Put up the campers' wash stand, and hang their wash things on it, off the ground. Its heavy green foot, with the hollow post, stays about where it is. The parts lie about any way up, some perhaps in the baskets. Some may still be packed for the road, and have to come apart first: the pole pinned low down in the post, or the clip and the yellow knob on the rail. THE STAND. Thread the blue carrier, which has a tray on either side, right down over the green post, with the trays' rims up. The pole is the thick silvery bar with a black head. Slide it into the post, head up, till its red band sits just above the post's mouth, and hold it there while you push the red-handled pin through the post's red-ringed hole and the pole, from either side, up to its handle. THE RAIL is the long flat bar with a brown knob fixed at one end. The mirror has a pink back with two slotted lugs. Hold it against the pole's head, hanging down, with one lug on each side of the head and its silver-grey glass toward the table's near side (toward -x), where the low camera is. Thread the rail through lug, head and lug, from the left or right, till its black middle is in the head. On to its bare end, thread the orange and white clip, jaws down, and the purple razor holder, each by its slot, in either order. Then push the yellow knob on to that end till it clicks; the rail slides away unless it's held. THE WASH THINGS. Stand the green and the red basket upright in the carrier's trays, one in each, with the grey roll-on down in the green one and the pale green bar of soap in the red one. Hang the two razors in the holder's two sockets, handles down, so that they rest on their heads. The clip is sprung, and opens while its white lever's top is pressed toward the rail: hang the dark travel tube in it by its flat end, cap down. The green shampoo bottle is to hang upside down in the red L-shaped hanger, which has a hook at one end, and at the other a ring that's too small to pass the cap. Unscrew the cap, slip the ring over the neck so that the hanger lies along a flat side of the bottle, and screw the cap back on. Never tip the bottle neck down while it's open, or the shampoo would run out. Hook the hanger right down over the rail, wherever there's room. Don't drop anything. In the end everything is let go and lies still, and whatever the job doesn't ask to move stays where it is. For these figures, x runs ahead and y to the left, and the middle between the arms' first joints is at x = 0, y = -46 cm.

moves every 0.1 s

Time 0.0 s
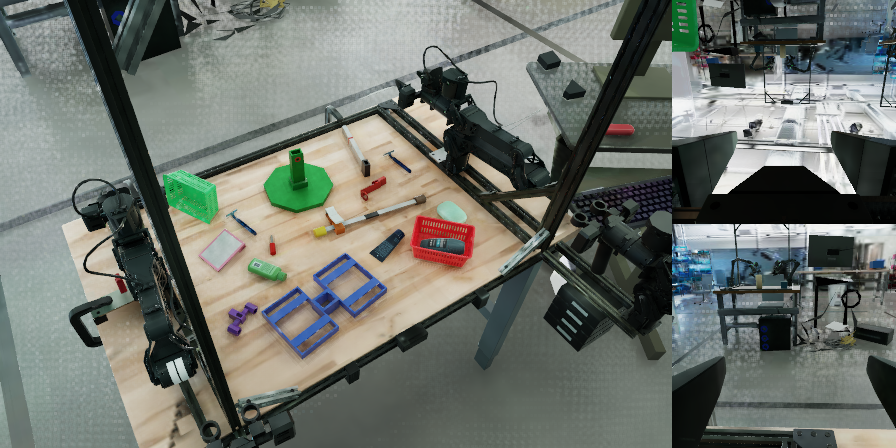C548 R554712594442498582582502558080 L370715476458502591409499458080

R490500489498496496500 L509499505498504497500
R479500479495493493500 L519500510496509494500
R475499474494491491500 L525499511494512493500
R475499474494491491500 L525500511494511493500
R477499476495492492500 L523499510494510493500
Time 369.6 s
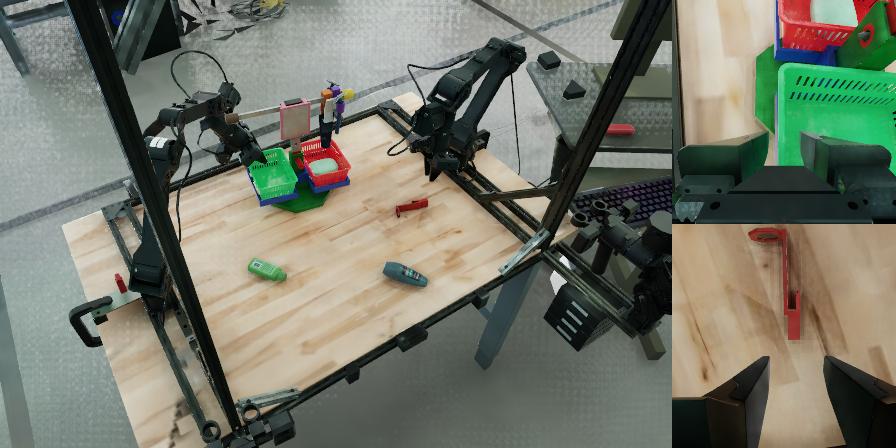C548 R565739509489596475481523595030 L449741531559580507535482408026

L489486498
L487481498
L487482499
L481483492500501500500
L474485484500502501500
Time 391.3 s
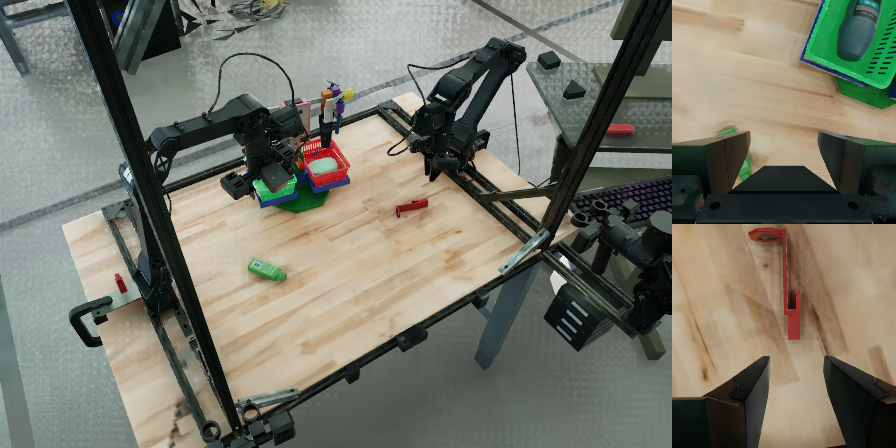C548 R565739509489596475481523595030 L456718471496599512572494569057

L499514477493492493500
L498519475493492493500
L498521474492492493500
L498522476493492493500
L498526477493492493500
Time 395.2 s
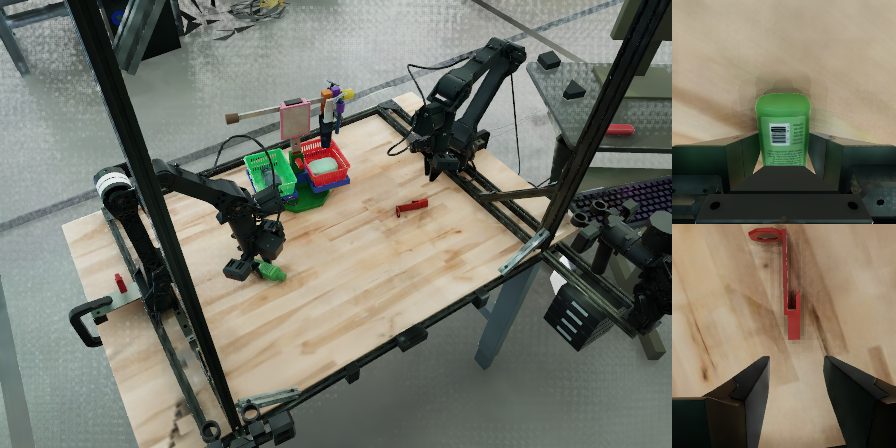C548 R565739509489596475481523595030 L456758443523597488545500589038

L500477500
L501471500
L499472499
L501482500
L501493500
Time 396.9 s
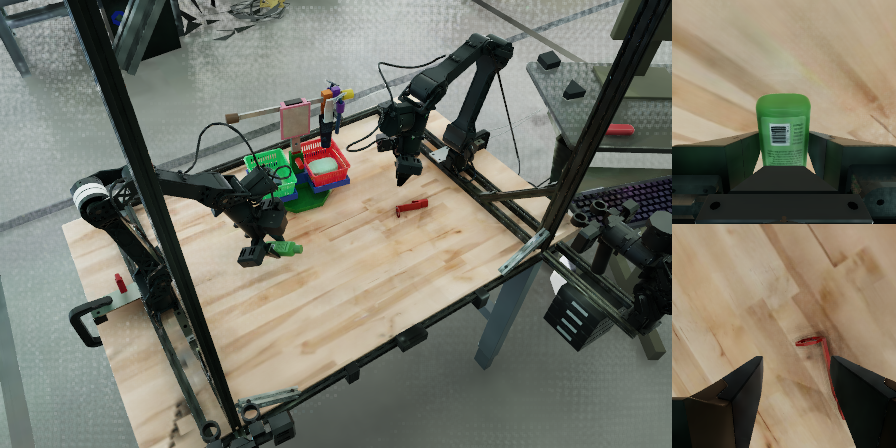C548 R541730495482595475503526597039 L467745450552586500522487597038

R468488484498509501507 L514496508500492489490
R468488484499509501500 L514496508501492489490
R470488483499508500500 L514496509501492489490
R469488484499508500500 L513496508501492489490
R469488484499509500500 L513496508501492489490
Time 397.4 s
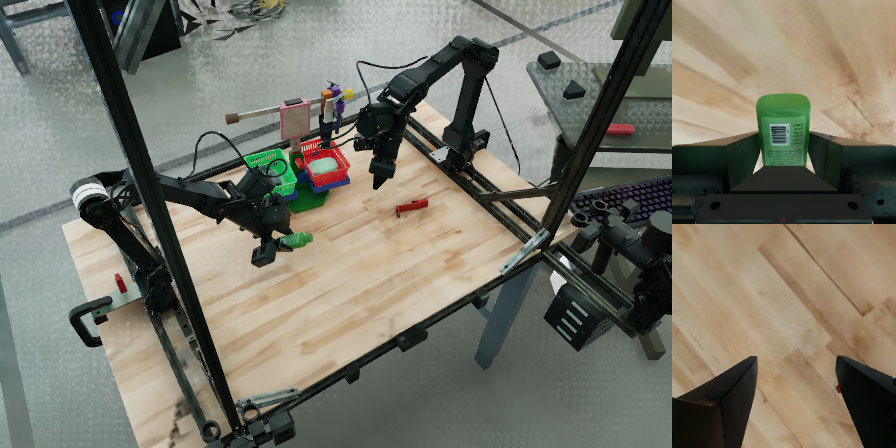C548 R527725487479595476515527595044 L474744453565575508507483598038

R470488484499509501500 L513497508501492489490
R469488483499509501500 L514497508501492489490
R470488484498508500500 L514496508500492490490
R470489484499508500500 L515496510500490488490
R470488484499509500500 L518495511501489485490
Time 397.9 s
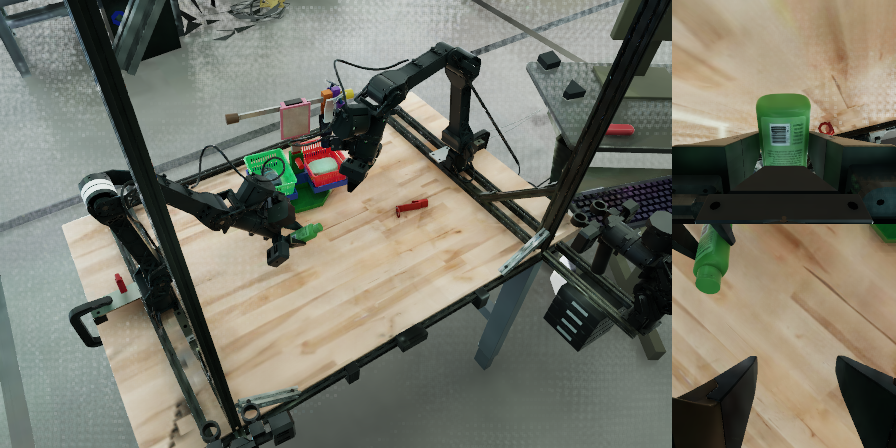C548 R511719478474594478531529591044 L482742458577560521486482598038

R481493490499506500500 L519495512501488484490
R494498497 L520494513501488484490
L520494513501488484490
L519494513502488484490
L519494512501488484490
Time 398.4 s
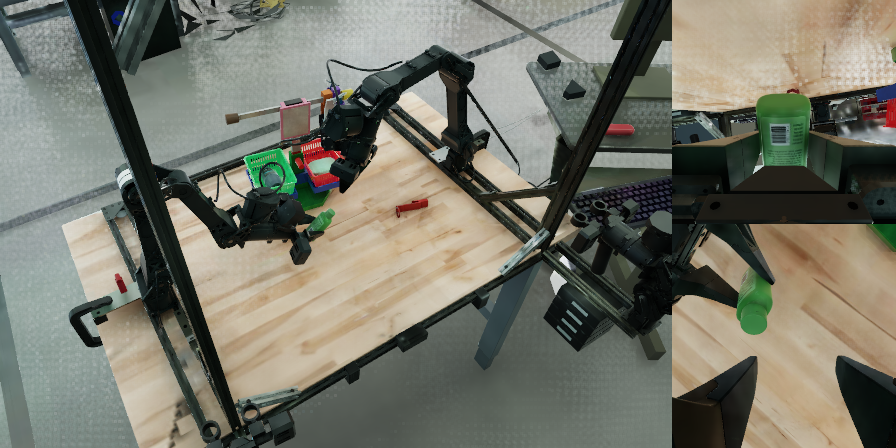C548 R508718476474594479535530589044 L492739465584536540462487592038

L518495512501488484490
L511496508501493490490
L509497506501494492490
L510497506501494492490
L511496507500494491490
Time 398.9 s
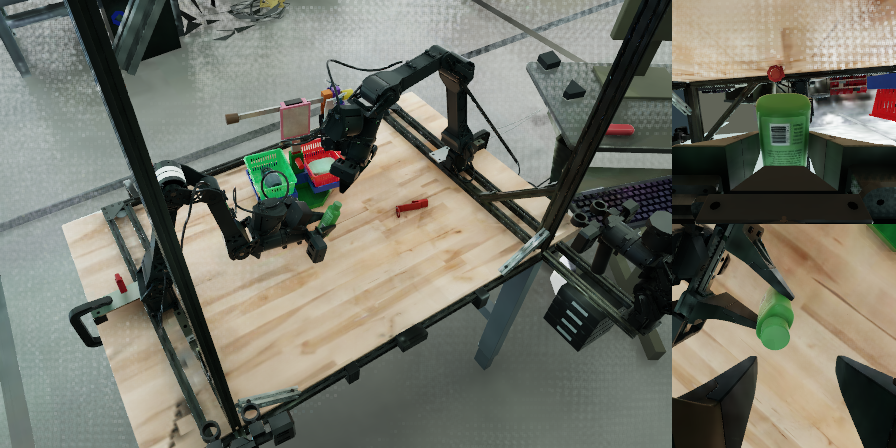C548 R508718476474594479535530589044 L499738469583520552448493585038

L508496506500495492490
L504499503500497496490
L504499502500497497490
L504499503500497497490
L505497503500498496490
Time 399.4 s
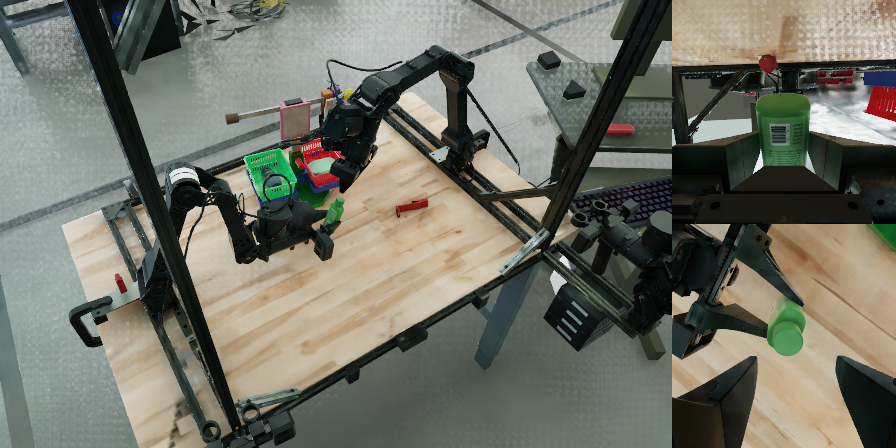C548 R508718476474594479535530589044 L501737471581514557443497582038

L504498503500498496490
L504499502500497496490
L504498503501497496490
L503498501
hold
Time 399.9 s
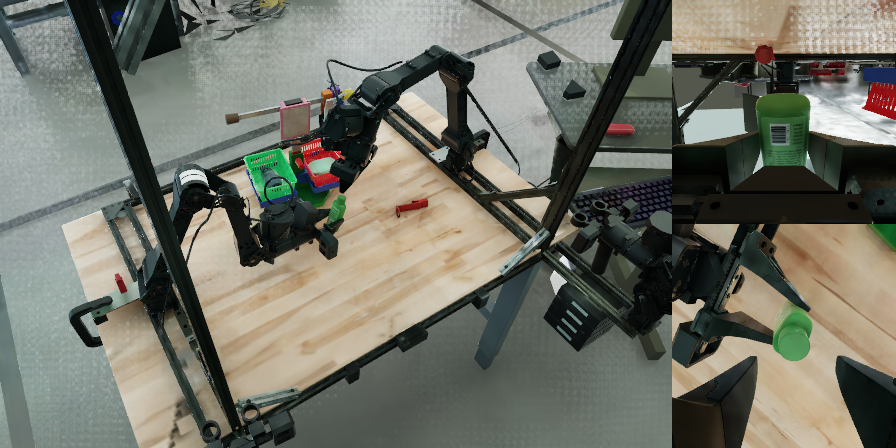C548 R508718476474594479535530589044 L503736472580509560440499580038

hold
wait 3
R498506499500498500500
R496512499500497500500
R494516498501497499500
R494518496501497499500
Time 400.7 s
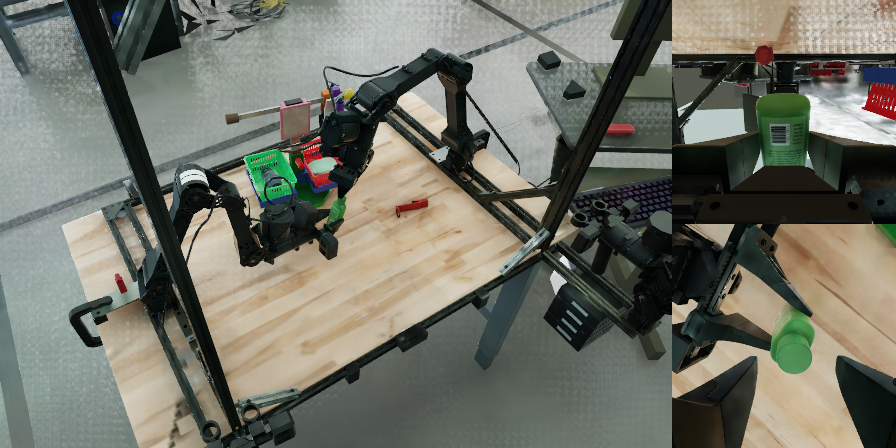C548 R506723476475594479531529590044 L503736472580509560440499580038

R495515497
R496512498
R498507499499500500460
R499502500499500500460
R500500500500500500469
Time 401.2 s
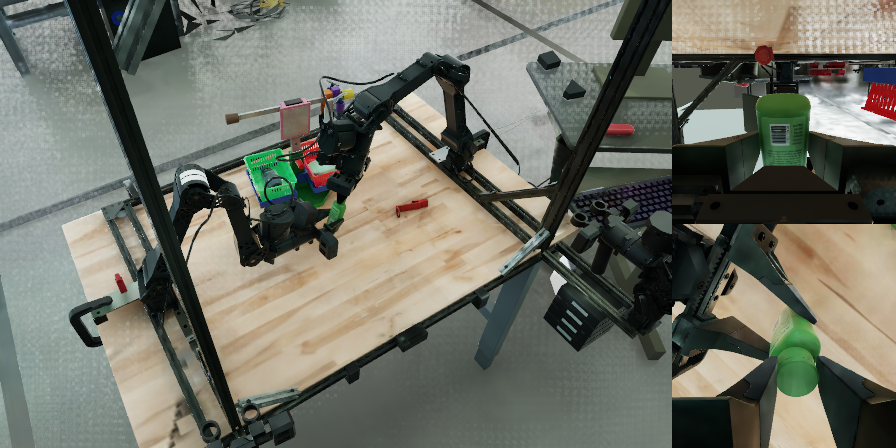C548 R505727475476594478530529591021 L503736472579509560440499580038

R500499500500500500480
R500499500500500500480
R500500500500500500480
R499500500507478506490
R500500500514456511490
R500499500517445514490 L500501500
R500499500516445514490
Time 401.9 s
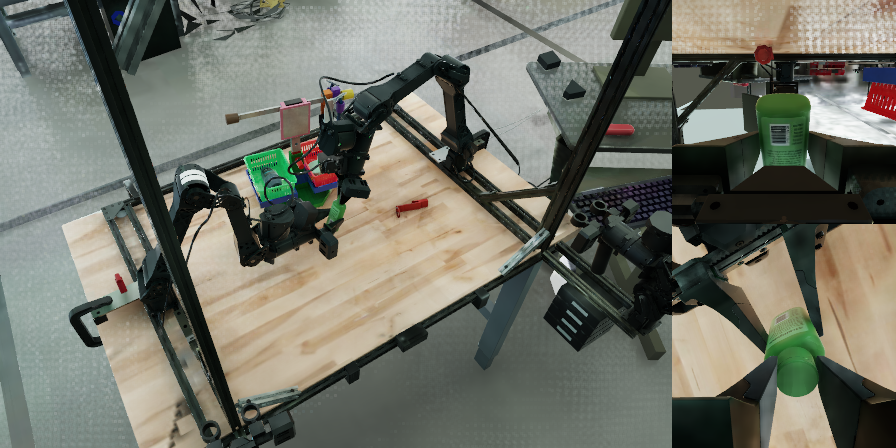C548 R504727475475594479481517597021 L503736472579509560440499580038

R499500500516446514490
R500500500516445514490 L500502500
R500499500516445514490
R500499500517446514490 L499501500
R499499500516446514490 L499501500
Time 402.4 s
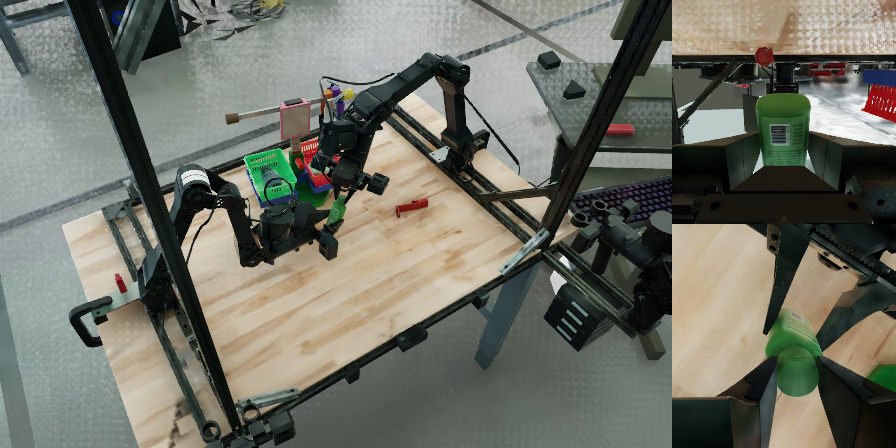C548 R502727475474594478406481530021 L503737472580510560440499580038

R499499500516446514490
R500500500516445514490
R500499500516446514490
R500500500516446514490
R500500500517445515490
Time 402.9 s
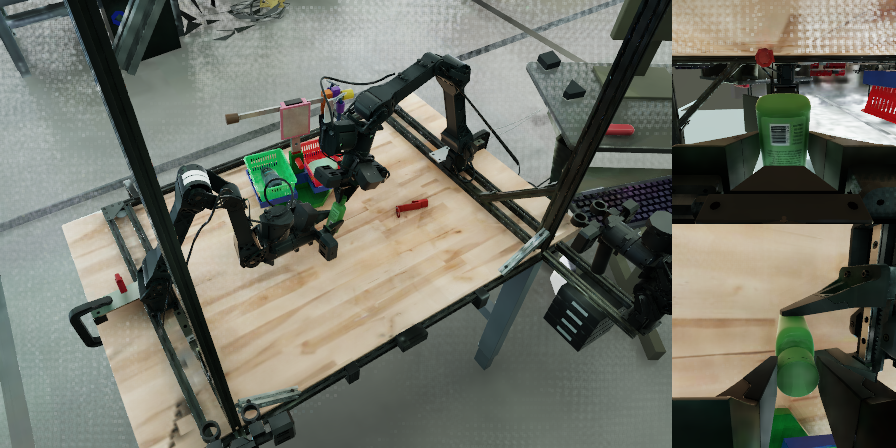C548 R502726473474594477431465436021 L503737471580510560440499580038

R500500501517446514490
R499499500516446514490
R501496501509467508490
R502492502503489503490
R503489502
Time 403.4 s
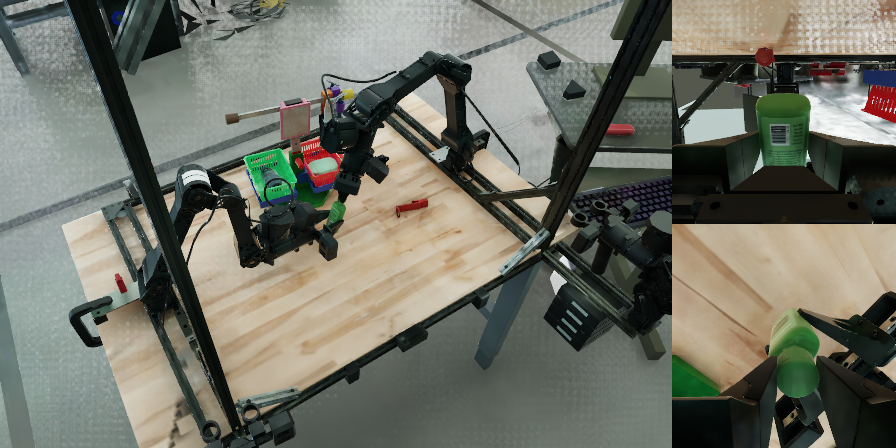C548 R503724473474594476484472406021 L503737471580509560440499580038

R503489502
R502491502
R502493502
R501496502
R501496501
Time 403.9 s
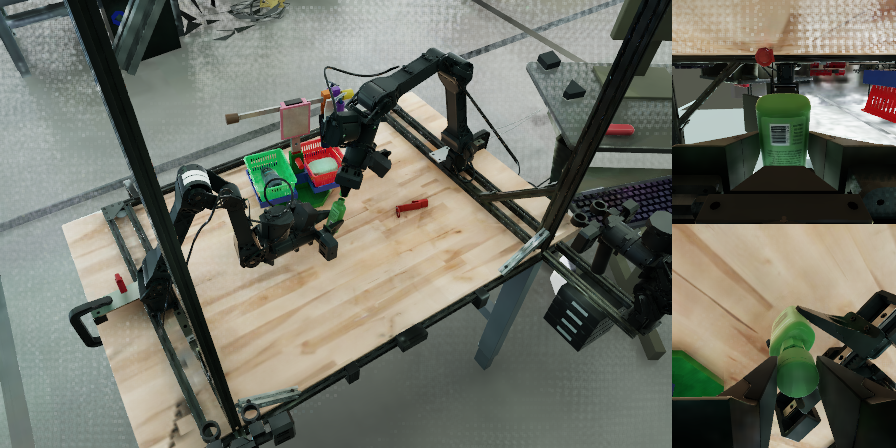C548 R504721473474594477483472406021 L503737472580509560440499580038

R501495501
R501494501
R501494501
R501495501
R501497501
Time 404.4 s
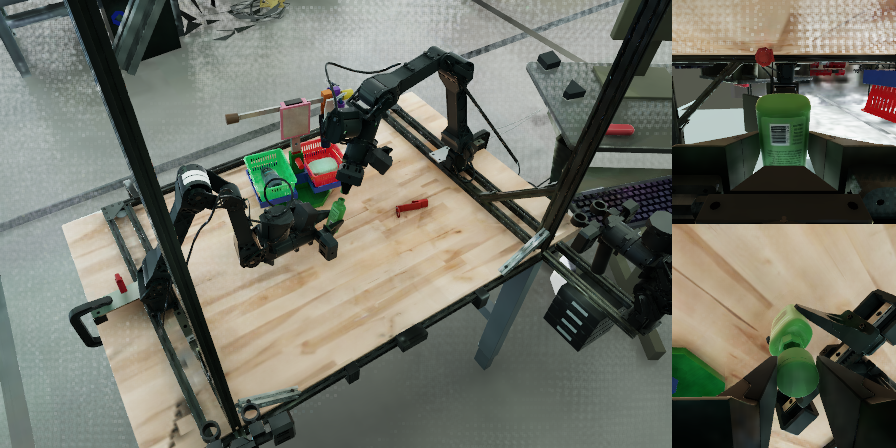C548 R505719474474594476483472406021 L503737472580509560440499580038

hold
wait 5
R513505498502501497490
R528511496505501493490
R523509496504501494490
R521513497504501495490
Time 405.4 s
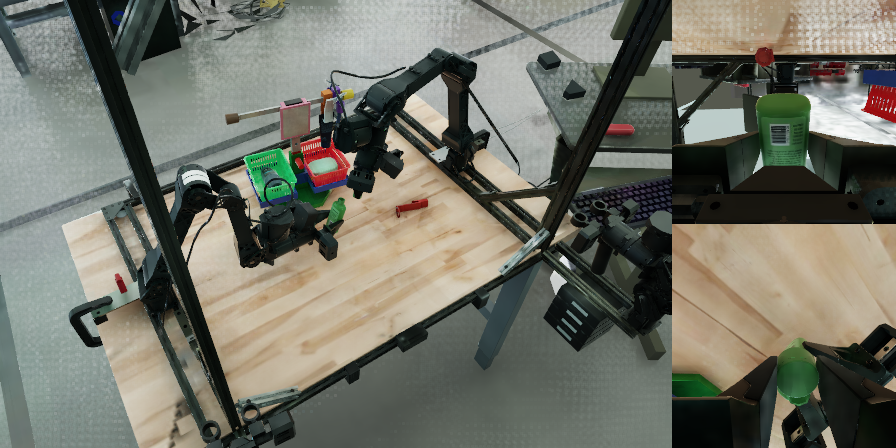C548 R513722473480596481481478404021 L503737472580509560440499580038

R524517496505501495490
R530523495506501493490
R519514497504501495490
R517518497503500496490
R519524497504501496490
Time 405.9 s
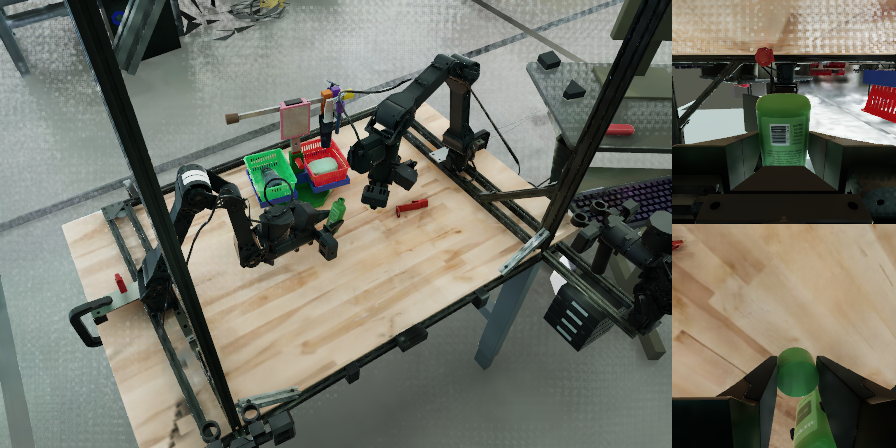C548 R524731471488599489479487403021 L503737472580509560440499580038

R524530496505501494490
R515519497503501496490
R514520498503501497490
R516526497503501496490
R520532496504500495490
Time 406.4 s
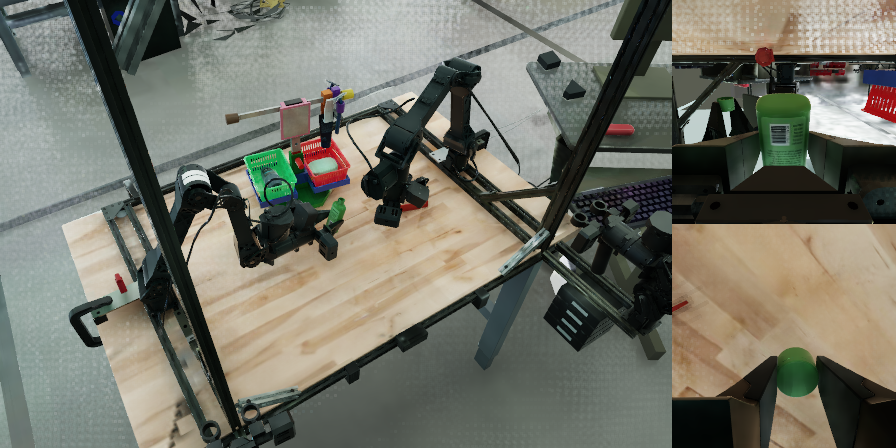C548 R533744470495600496477495403021 L503737472580509560440499580038

R512521497502500497490
R509518498502501498490
R508518499
R508519499502500498490
R505514499
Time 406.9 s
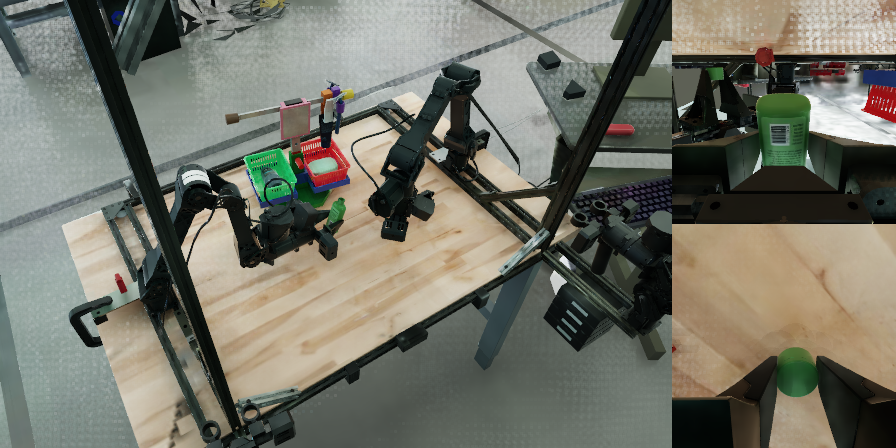C548 R538753469498600499477498403021 L503737472580509560440499580038

R502511499
R501510500
R501510500
R499507499
R500505499
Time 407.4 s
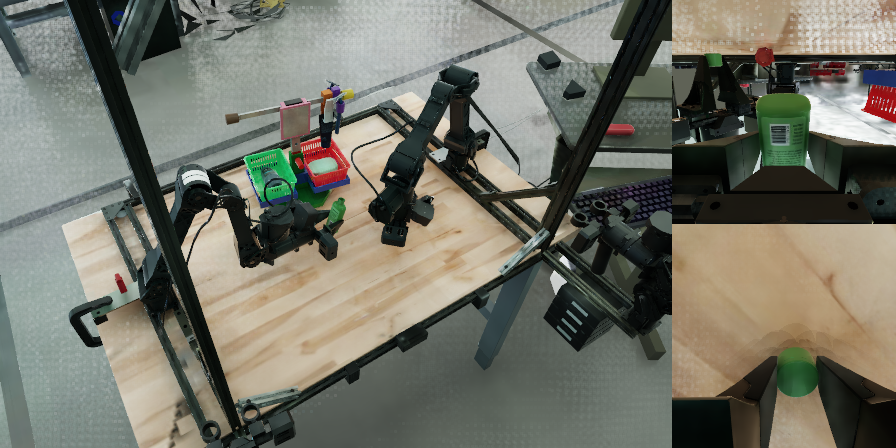C548 R538757469498600499477499403021 L503737472580509560440499580038

R500504500
R500505500
R500506500
R500506499
R500504499
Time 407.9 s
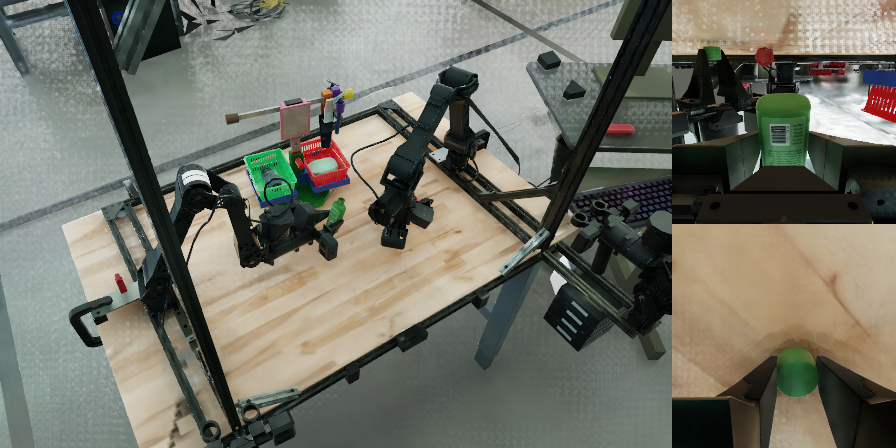C548 R538759469498600499477499403021 L503737472580509560440499580038

R500502500
hold
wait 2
R500500500500501500514
R500500500500501500511
R500501500500500500509
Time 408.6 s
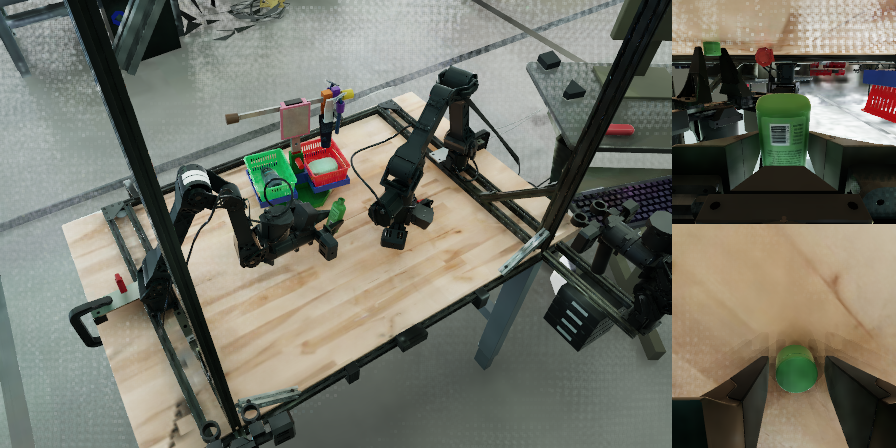C548 R539760469499600499476499403031 L503737472580509560440499580038

hold
hold
hold
R500489500
R500478501
R500471499
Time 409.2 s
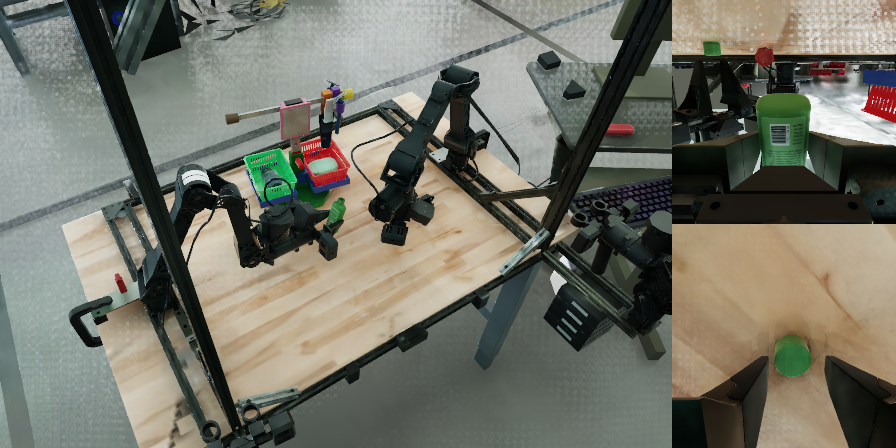C548 R538754469499600499476499403031 L503737472580509560440499580038

R501472500
R500483500499524499500
R500494500499547499500
R500500499499559499500
R499499500499559499500
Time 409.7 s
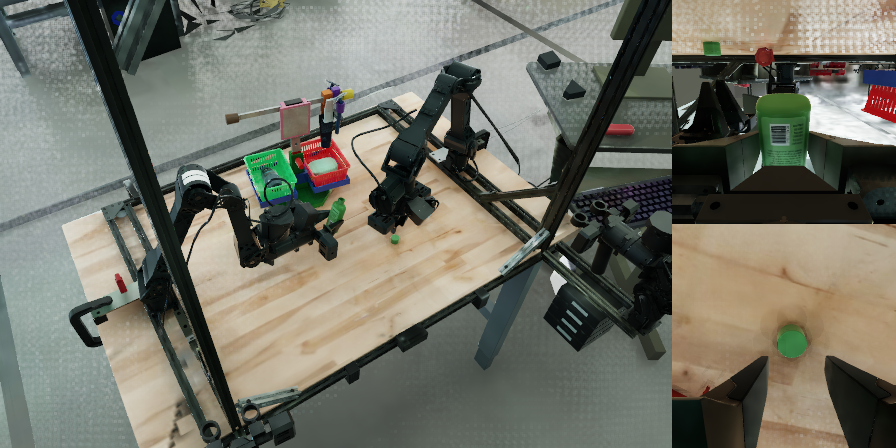C548 R538748470499600499431499427031 L503737472580509560440499580038

R499500500499558499500
R500500499499559499500
R500500499499559499500
R500500500499558499500
R500495505499540498500
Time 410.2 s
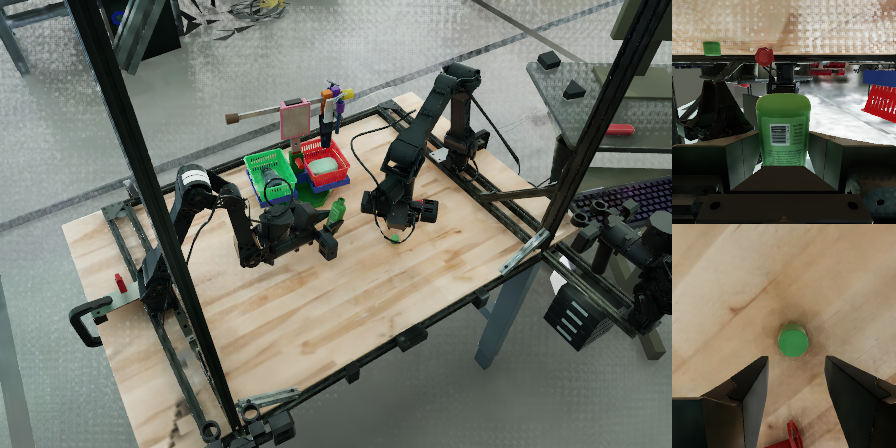C548 R538748472499600501404499527031 L503737472580509560440499580038

R500490509499522496500
R500489514500515494508
R501488516500517493508
R501489516500520493510
R502492516500519493505
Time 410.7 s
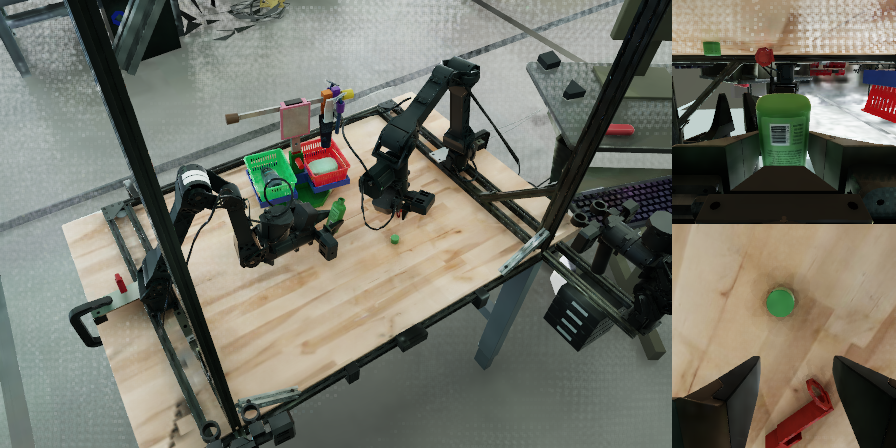C548 R539743480510600500418508557042 L503737472580509560440499580038

R502495516500519493508
R502498517500519493505
R501501517500519493508
R502503516500519493505
R501506516500519493500
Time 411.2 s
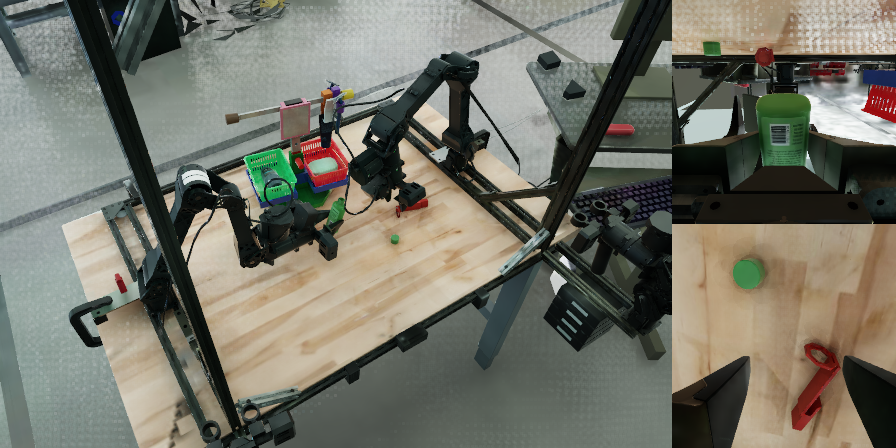C548 R541743488521598495443516580052 L503737472580509560440499580038

R501509516500519493500
R501510514500517493500
R501510511500514495500
R501508508500511496500
R501506506500508497500
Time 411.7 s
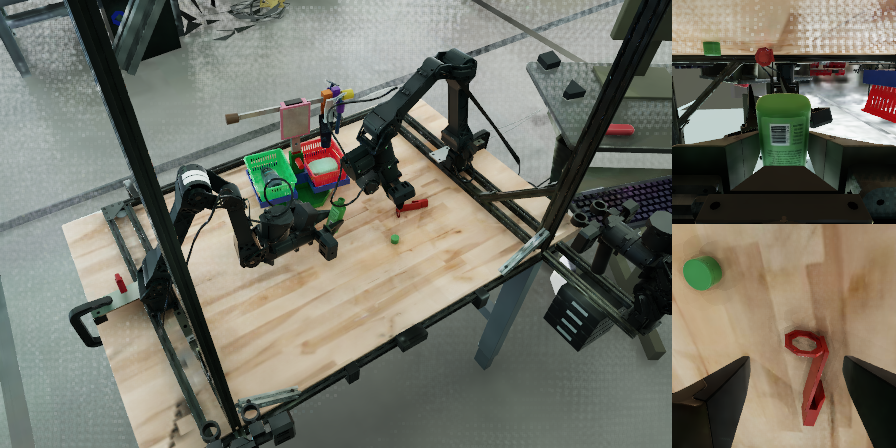C548 R542747494527596490465520592052 L503737472580509560440499580038

R500504504500506498500
R500505504500505498500
R500504503500504499500
R500504504500504499500
R500504504500504498500
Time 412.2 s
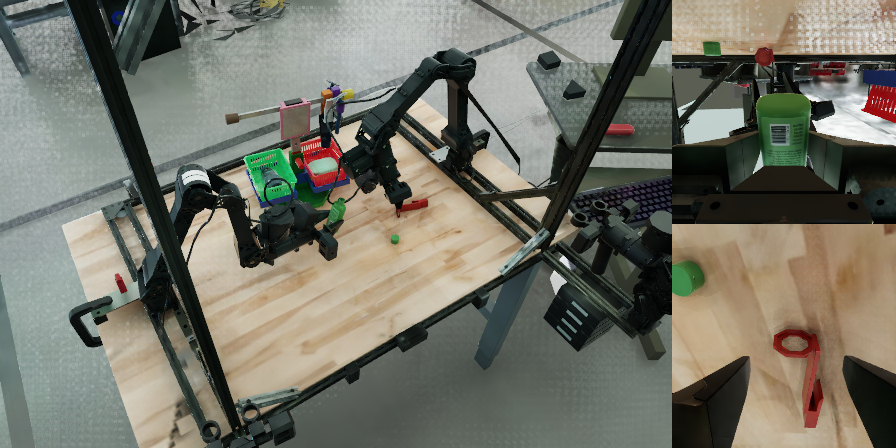C548 R542749496529595487474521594052 L503737472580509560440499580038

R500504504500504498500
R500503502
R500502501
hold
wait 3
R502509498
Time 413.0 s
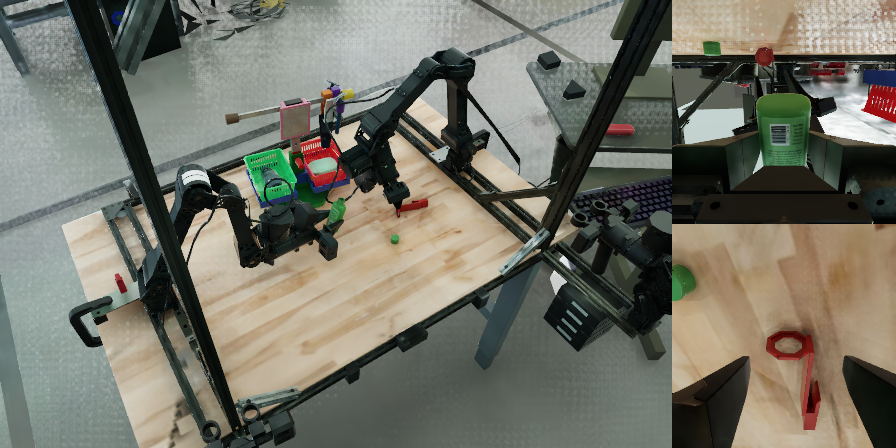C548 R542750497530594486477521595052 L503737472580509560440499580038

R505518495
R507521495
R506519496
R503511498500501500460
R501503499500501500460
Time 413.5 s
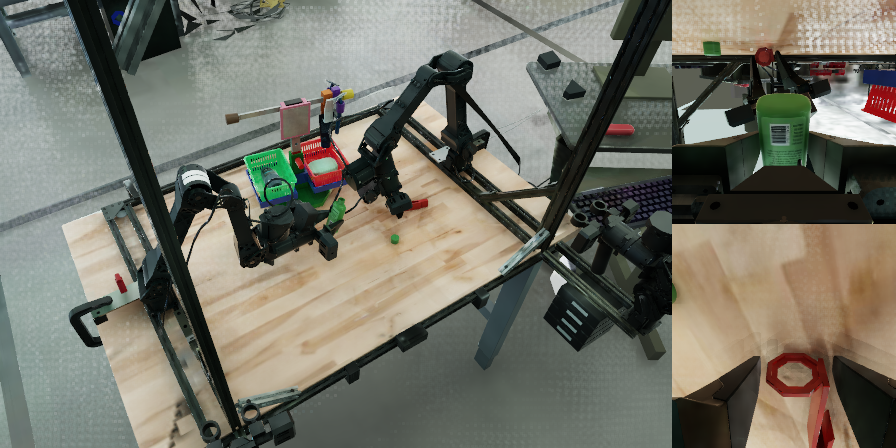C548 R544758495529595486477521595036 L503737472580509560440499580038

R501500500500500499460
R501500500500500499469
R501500500499500500469
R500500500499500501469
R501489500
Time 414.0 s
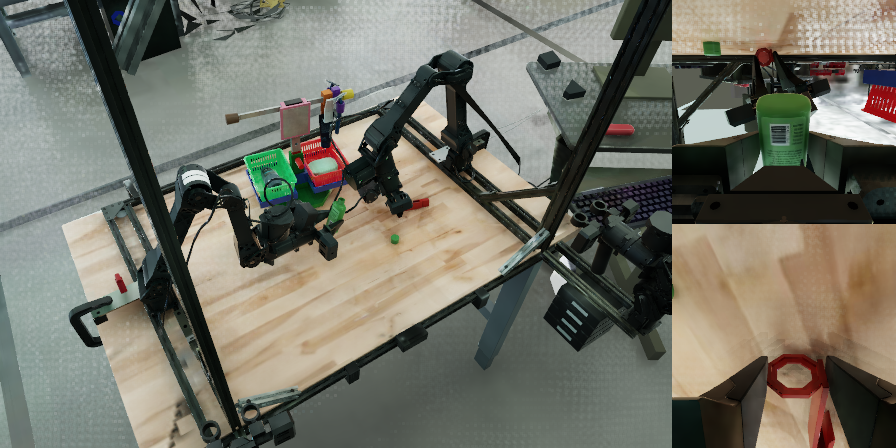C548 R545758495530594485478522595032 L503737472580509560440499580038

R500477500
R500471500
R501472501
R501483500
R500494499
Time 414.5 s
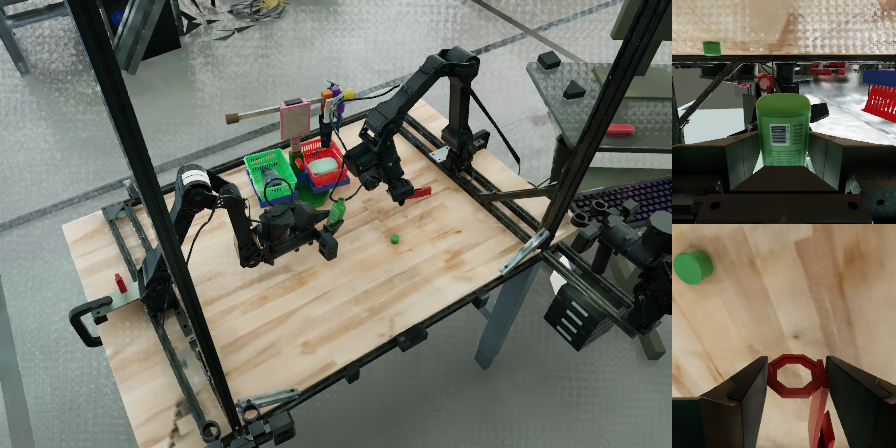C548 R545747495530594486478521595032 L503737472580509560440499580038

hold
hold
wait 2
R497494500503502504490 L506500503498495498490
R495489500506505507490 L513498506497489495490
R491482499507508512490 L518496506496484492490
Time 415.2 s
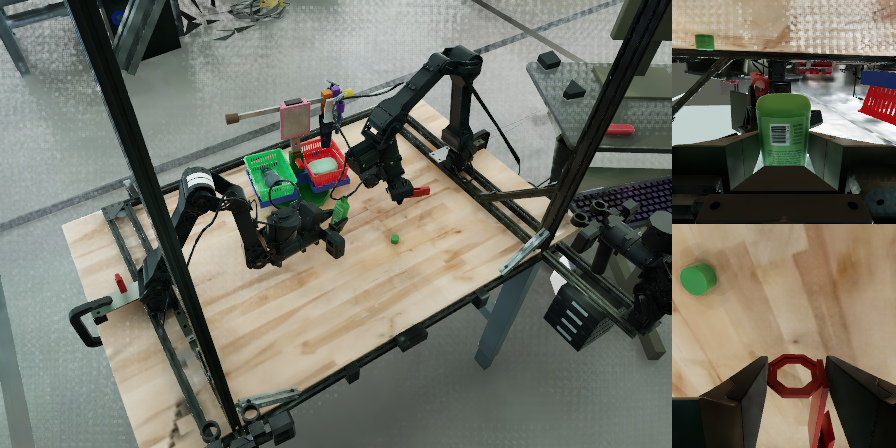C548 R543744495522597489481516597032 L506737473574507567433504574038

R488478498507510514490 L519496506496483491490
R485476498507511516490 L517497502495482489490
R483476498506512516490 L516497499495482489490
R480476496504512516490 L513498495495482489490
R479476495503512516490 L512498492496483488490
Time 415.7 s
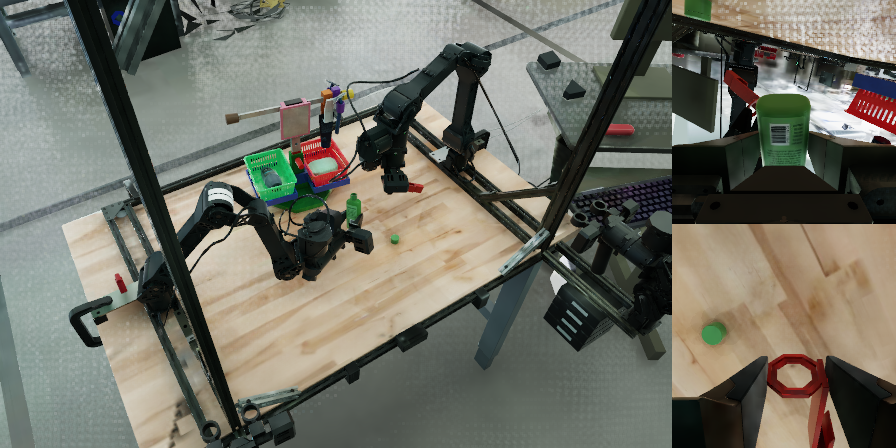C548 R535733493495600498497502600032 L514735473551501586416521550038

R478477494502512516490 L510498490497486489490
R477479493501512516490 L506499490497487490490
R475481491500512515490 L503500494498493495490
R474483489499512515490 L501501498
R474486486497512515490
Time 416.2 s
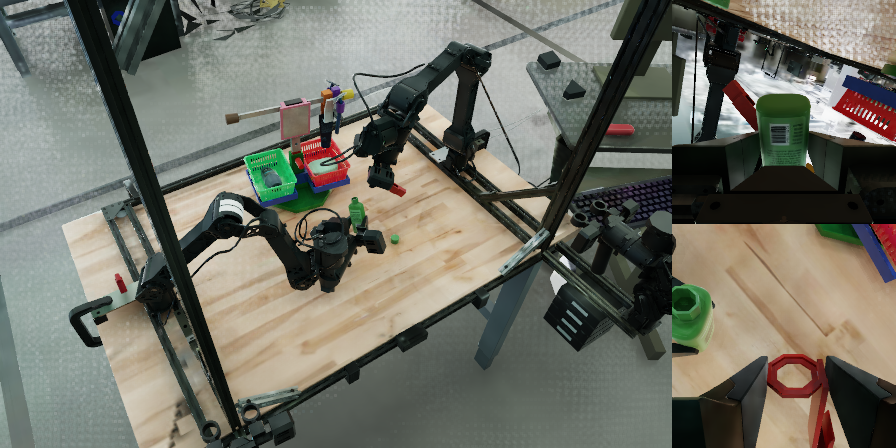C548 R523724488469595502517503598032 L516735470538499592412532536038

R475489485496512515490
R484494490497508510490
R487497491497506508490
R487498490497506508490
R488499489498506507490
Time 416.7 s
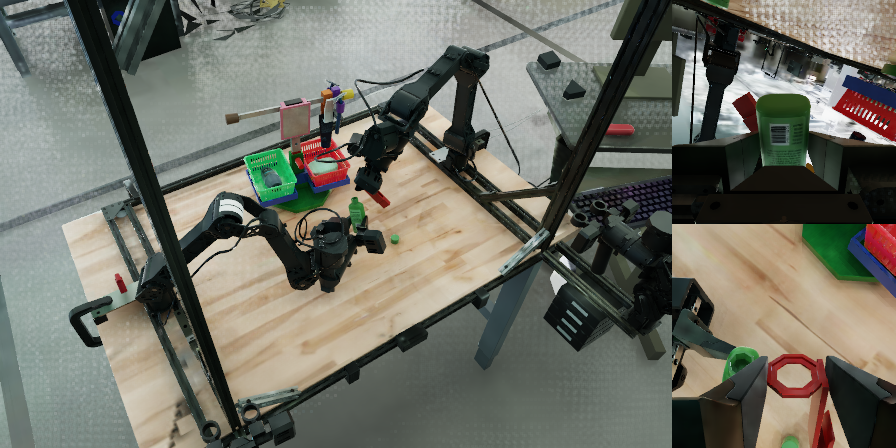C548 R515722483453588503529512595032 L516735470538499592412532536038

R490499491498505506490
R494499495499503503490
R495500496498503503490
R496501495498503503490
R495502496499502503490
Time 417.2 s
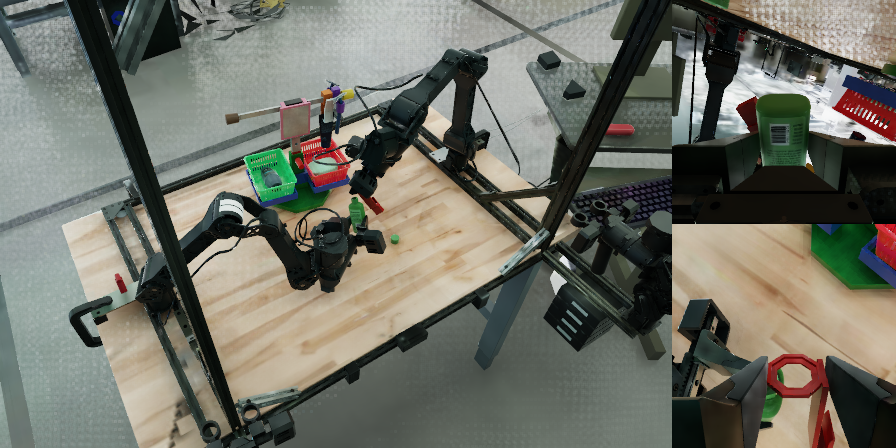C548 R512722480448585503534517593032 L516735470538499592412532536038

R496501497499502503490
R497501496499502503490
R497502497499502502490
R497502496499502502490
R497501498
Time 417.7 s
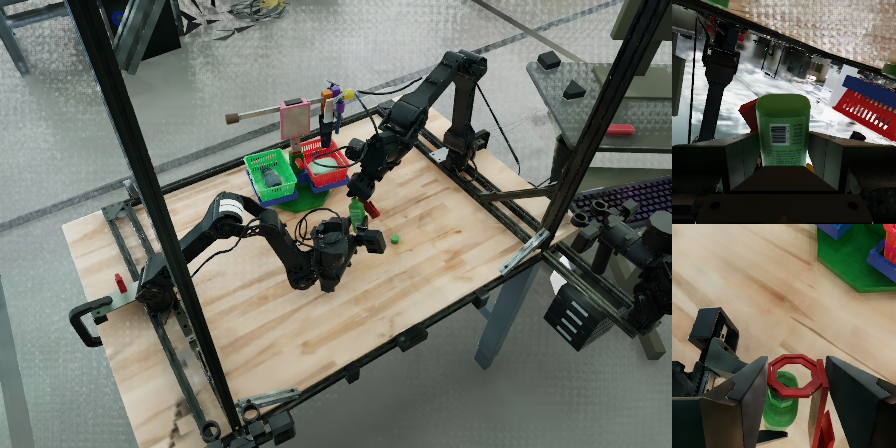C548 R510723478445583504536520591032 L516735470538499592412532536038

hold
hold
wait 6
R501502498501502500490
R500503495501504500490
R501505495501504500490
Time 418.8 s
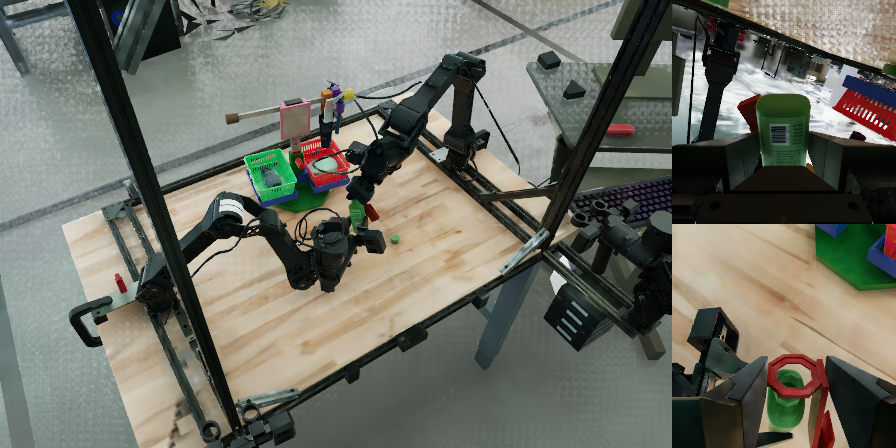C548 R511724477444583506539519590032 L516735470538499592412532536038

R501504496501503500490
R503502497
R504500497
R504499498501501503490
R504500498502501505490
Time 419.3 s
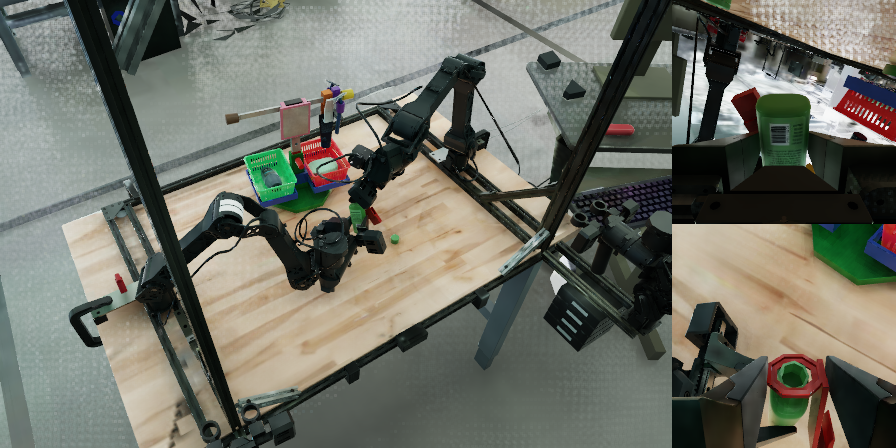C548 R512725475444582509540518590032 L517735470539499592413532537038

R502499499504503509490
R500500500506504511490
R500500500507504513490
R500500500507504514490
R500501500507504514490
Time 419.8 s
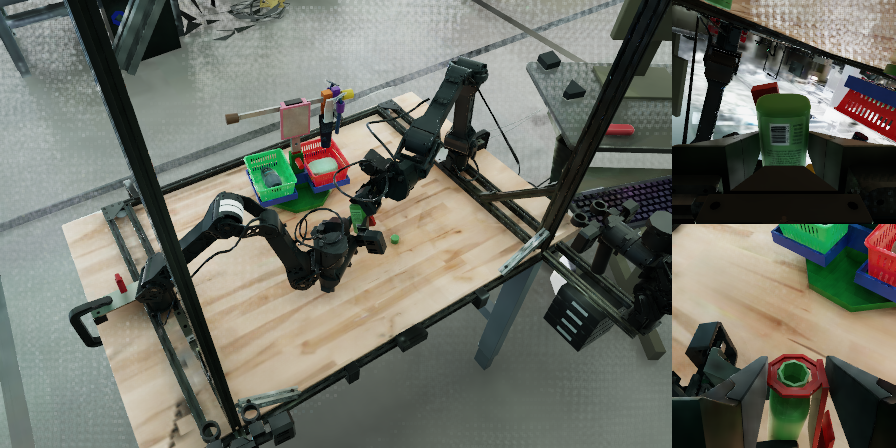C548 R512725475428566521542517589032 L517735470539499592413531537038

R499501500507504514490
R498502500505503510490
R498503500502503507490
R499504499499502504490
R500505499498501502490
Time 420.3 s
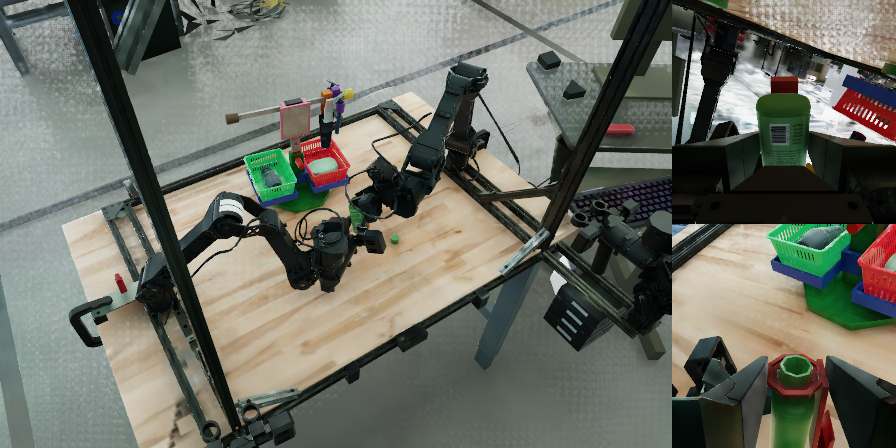C548 R511726475421554527543519588032 L516735470538499592412531536038

R499503499
hold
hold
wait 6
R500500500500500500514
R500500500500500500510
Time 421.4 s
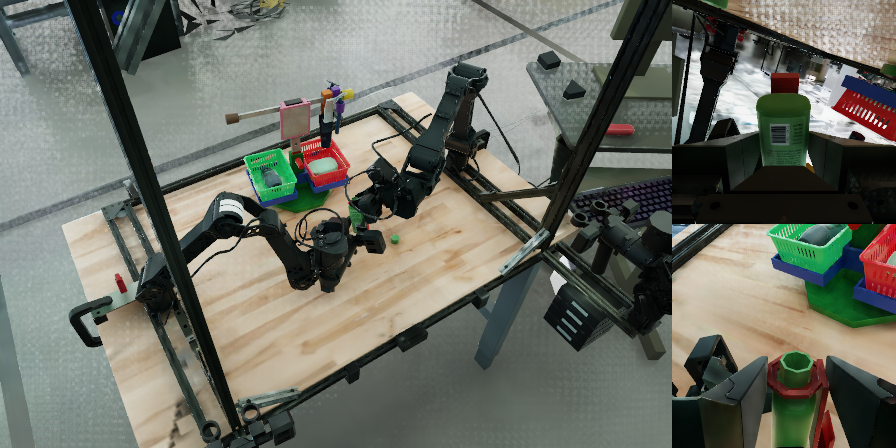C548 R511727475420554527543520588037 L516735470538499592412532536038

R500500500500500500508
hold
hold
hold
R506496499
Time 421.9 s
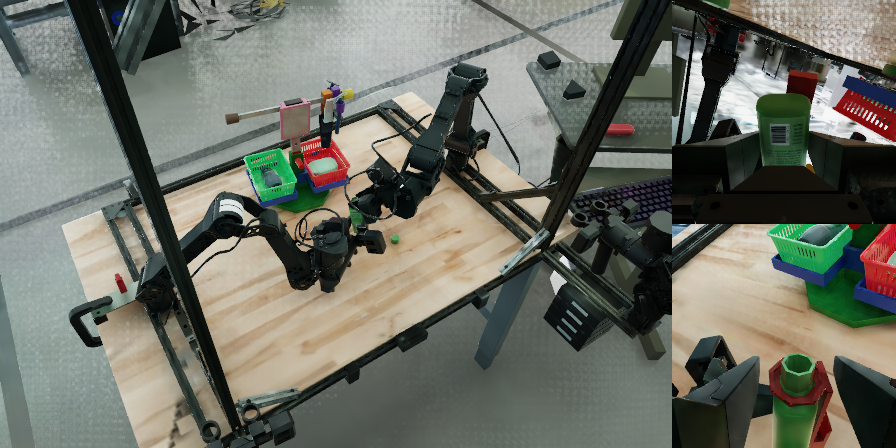C548 R511727475420554527543520588041 L517735470538499592412532537038

R512492497
R516490495
R516490495
R513492495502498496500
R511494497504496492500
